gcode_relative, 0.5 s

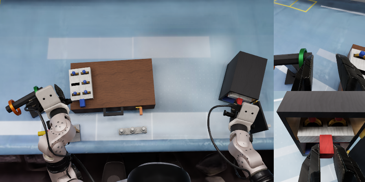R 288 -309 84, 84 -26 -48, -30 -96 0, 16. L 318 302 156, 77 42 -47, 48 -88 0, 33. Camera 98 33 940, 27 0 -96, 0 -100 0

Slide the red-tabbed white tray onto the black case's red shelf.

T1 G91 G1 X16.9 Y-5.1 Z-0.5 A0.0 B0.0 C0.0 S0.0
